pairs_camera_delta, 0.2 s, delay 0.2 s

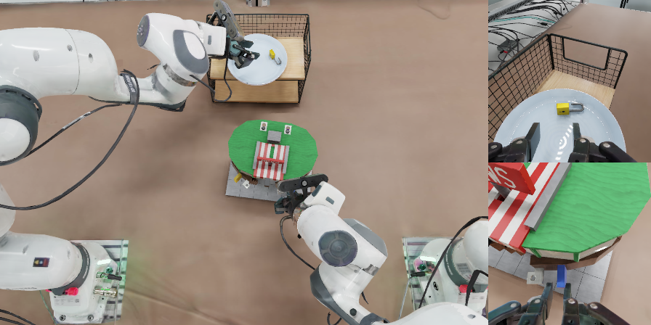R 137 95 965, -7 -19 98, 98 -19 3, 14. L 23 -325 994, 71 -11 69, 43 85 -30, 36. Camera 1065, -3 -32 -95

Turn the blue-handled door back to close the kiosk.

R: position x=-12 y=-10 z=-4 rotation rx=+5.3 ry=+1.7 rz=+7.1 grip=+1 | L: position x=+0 y=+0 z=+0 grip=-1
